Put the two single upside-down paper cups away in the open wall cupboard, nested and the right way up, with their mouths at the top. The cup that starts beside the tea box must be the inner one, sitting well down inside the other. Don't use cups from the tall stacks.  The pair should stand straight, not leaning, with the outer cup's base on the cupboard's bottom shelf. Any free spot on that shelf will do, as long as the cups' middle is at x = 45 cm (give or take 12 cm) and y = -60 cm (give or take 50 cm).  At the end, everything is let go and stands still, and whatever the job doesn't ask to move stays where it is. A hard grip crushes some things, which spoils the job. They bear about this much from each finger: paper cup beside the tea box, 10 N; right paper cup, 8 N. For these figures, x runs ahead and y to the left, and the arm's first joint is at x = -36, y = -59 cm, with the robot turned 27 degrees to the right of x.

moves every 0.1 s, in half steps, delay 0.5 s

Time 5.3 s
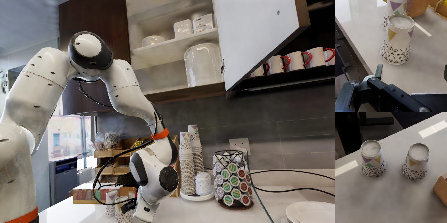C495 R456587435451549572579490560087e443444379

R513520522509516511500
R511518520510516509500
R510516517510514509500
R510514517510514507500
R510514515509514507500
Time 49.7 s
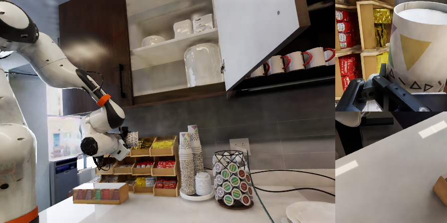C495 R448515481519503598503400502078e387425357

R553398488511498437500e508498492
R552396492511498437500e514498495
R550396493509498436500
R547396494509498436500
R545394496509498436500
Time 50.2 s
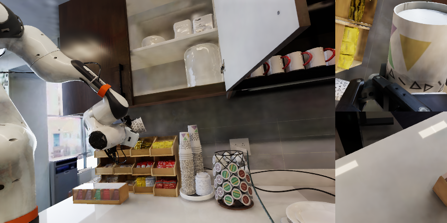C495 R458499476520490598468405497078e382426353

R542392499510498434500
R539392502508498434500
R536392506507498436500
R531392509507498436500
R528392510507498436500
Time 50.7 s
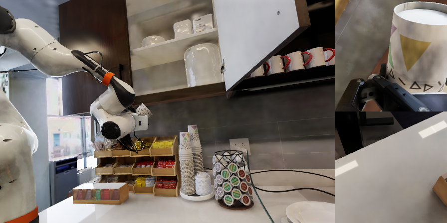C495 R468482473516479596438422494078e381426352

R525392513507498436500
R521392514506498435500
R520394518506498435500
R517394521506498435500
R514396523506498435500
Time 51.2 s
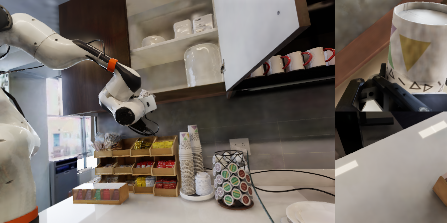C495 R474463472510471595414449493078e380426352

R513430520503498451500
R514462516503496468500
R513490514501496480500
R513504512500494485500
R511506511499494487500
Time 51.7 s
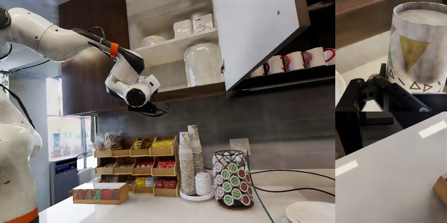C495 R477443474501467594402482494078e380426353

R509504511501494488500
R510502509501494488500
R510500509501494490500
R508500508501494490500
R508500508501494490500
